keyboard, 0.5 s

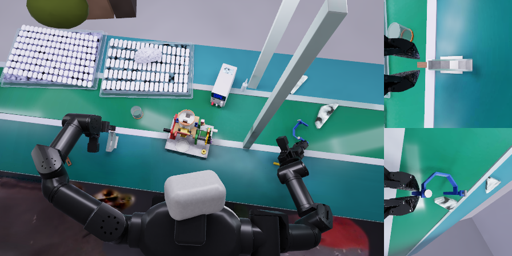R 623 1337 394, 65 45 61, 63 -77 -9, 9. L -457 1296 462, 3 96 27, -100 0 10, 24. Camera 1389, 0 94 34, 100 0 0

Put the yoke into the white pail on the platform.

R> r10 x9
